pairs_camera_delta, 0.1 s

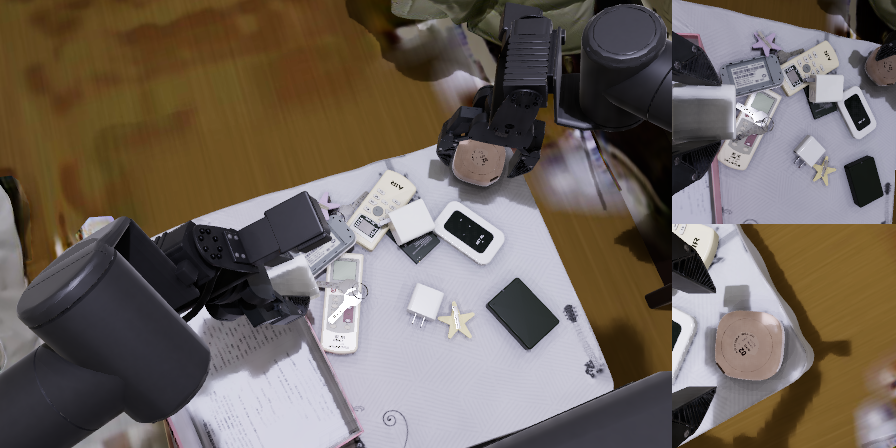R 208 -83 912, -2 35 94, 98 20 -5, 83. L -55 68 764, 37 12 92, 39 88 -28, 51. Camera 905, 0 -30 -95

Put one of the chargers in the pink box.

R: position x=-5 y=+23 z=-5 rotation rx=+0.0 ry=-1.8 rz=-5.7 grip=-8 | L: position x=-10 y=+27 z=-9 rotation rx=+0.1 ry=+0.2 rz=-0.6 grip=-19
